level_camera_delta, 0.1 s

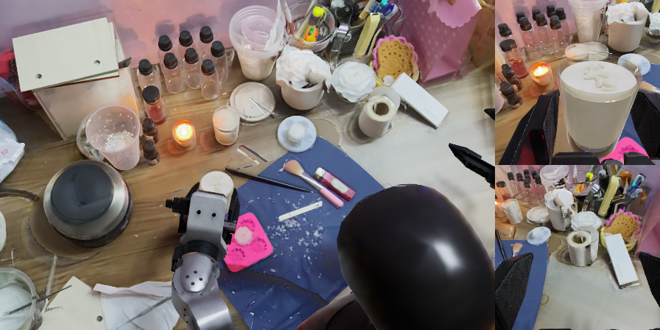R 333 809 415, -67 29 69, 73 5 68, 82. L -46 855 340, 13 33 93, 99 5 -16, 49. Camera 987, 0 91 41, 100 0 0

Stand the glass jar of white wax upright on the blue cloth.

R500500500 L506498492502502503458
